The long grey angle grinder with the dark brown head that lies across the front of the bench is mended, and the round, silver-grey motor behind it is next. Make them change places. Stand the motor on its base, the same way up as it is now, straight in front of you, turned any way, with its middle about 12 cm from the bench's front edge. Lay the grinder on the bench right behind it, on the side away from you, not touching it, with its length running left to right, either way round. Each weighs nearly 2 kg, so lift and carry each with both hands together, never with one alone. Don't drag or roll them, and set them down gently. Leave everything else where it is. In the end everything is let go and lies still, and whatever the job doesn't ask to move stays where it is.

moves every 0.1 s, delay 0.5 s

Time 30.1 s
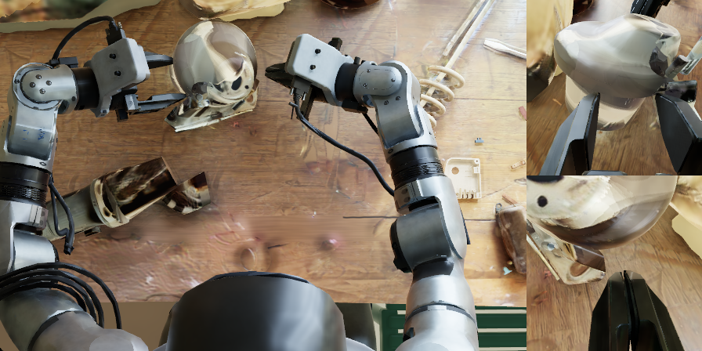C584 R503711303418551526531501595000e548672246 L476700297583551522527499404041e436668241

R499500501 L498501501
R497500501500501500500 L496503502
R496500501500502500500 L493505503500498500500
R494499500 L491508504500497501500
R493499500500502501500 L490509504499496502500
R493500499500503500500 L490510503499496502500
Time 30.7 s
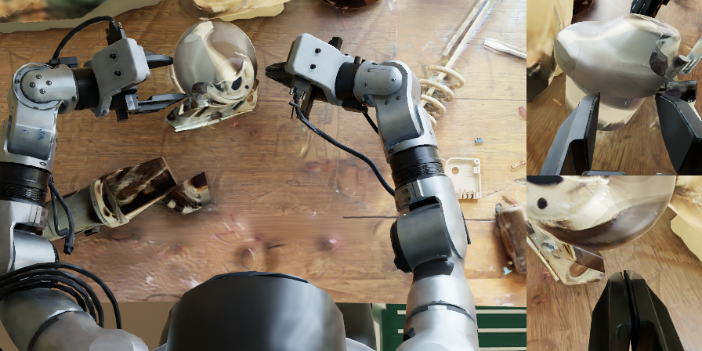C584 R503710303418551526531501595000e548672246 L476700297583550522526499404041e436669241

R492501499 L490510503499497501500
R493500499500502500500 L491509504500497501500
R493501499499502500500 L491510504
R493500499 L493507503501498501500
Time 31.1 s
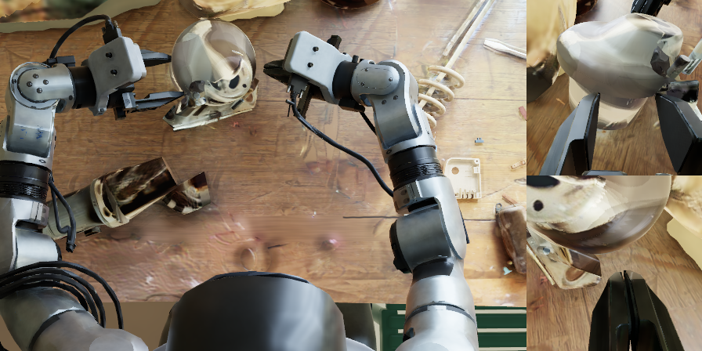C584 R502710304419551528533500594000e548673246 L475700298584549523527499404041e437669241

R493501499499501500500 L495505504
R494501499499501500500 L494507503500498500500
R495501499 L493511502498497501500
R495500499500501500500 L491513500497497502500
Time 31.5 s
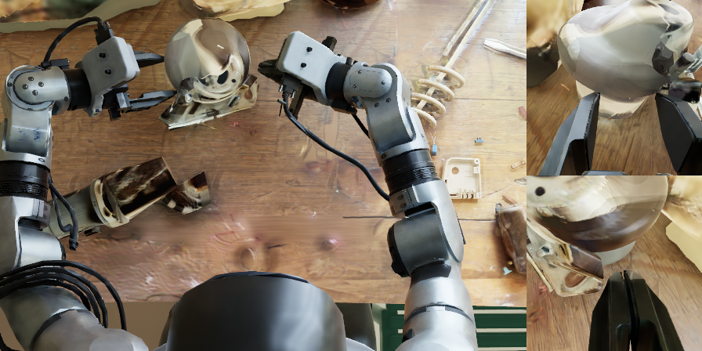C584 R500709305420551531536500593000e547674245 L472704299582551526531498405041e438669242

R495501498 L490514500497497503500
R494501498500501500500 L490513501498497503500
R495502498 L491513501498497503500
R496502498 L491512500497497503500
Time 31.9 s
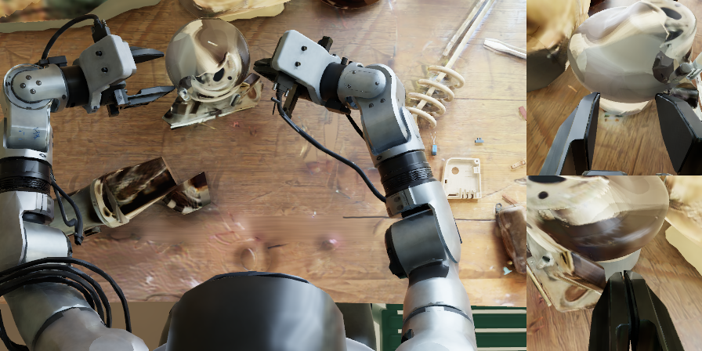C584 R499709305420551533538501592000e547674245 L472704301583548528531501405041e439670243

R497502498 L492511499497498503500
R497501498 L492509498497498503500
R497501498 L493508497497498503500
R498501498 L493508497497498503500
